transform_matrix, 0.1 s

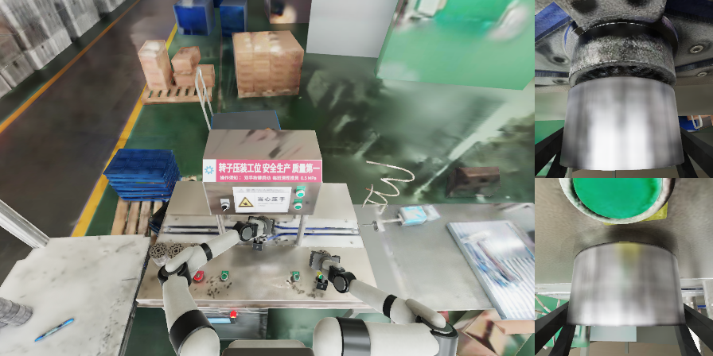R 426 -258 44, 68 -14 -72, 20 98 0, 75. L 584 16 70, 67 -10 -74, 15 99 1, 75. Camera -60 15 1074, 68 -2 -73, 0 -100 2
right matrix: -0.708 0.204 0.676 0.426 0.148 0.979 -0.141 -0.258 -0.691 0.000 -0.723 0.044; gripper: 0.075
left matrix: -0.727 0.152 0.670 0.584 0.117 0.988 -0.096 0.016 -0.677 0.009 -0.736 0.070; gripper: 0.075

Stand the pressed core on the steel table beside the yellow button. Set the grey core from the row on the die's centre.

right matrix: -0.709 0.208 0.674 0.425 0.150 0.978 -0.144 -0.259 -0.689 -0.001 -0.724 0.035; gripper: 0.034
left matrix: -0.731 0.152 0.665 0.583 0.121 0.988 -0.094 0.016 -0.671 0.012 -0.741 0.060; gripper: 0.034
